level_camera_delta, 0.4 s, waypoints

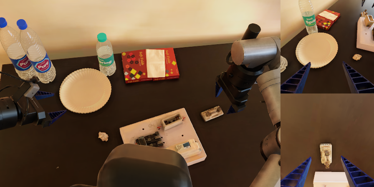R 289 928 486, -4 100 -1, 39 0 -92, 71. L -268 862 454, 68 53 51, 61 -2 -79, 77. Camera 994, 0 87 49, 100 0 0

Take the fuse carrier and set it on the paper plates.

R501502500500500500501 L500500500500501500499
